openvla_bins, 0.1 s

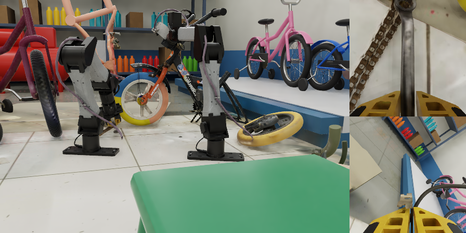R -20 -381 1503, -11 -14 98, 58 -81 -5, 2. L -282 30 1382, 3 72 70, 93 -27 23, 13. Camera 361, 1 -98 -20

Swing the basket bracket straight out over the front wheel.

128 128 127 132 122 128 0 116 123 133 131 125 126 0
